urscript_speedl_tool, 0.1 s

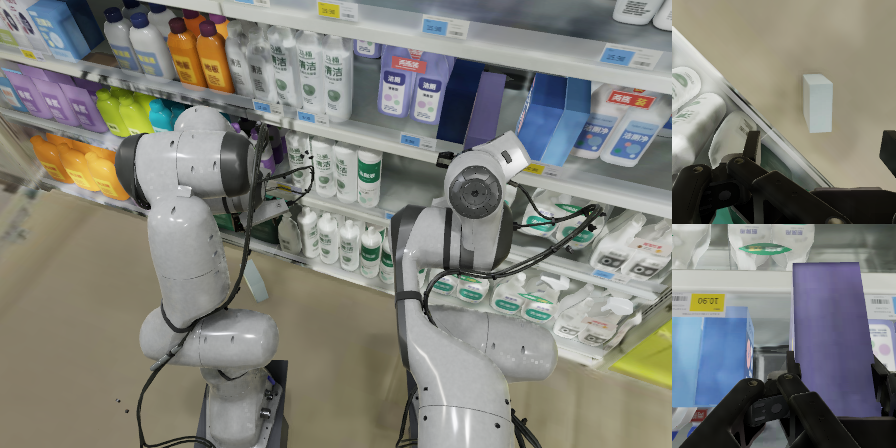R 262 658 649, 26 59 76, -94 0 33, 49. L -267 1098 807, 1 100 -2, -90 0 -45, 89. Camera 1559, -3 80 60, 100 3 0

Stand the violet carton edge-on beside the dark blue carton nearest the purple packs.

speedl(in_tool([0.000, 0.000, 0.000, -0.02, -0.04, 0.03]), a=5) # right
rq_move(232) # right
speedl(in_tool([-0.084, 0.082, 0.264, 0.01, 0.00, -0.05]), a=5) # left
rq_move(0) # left
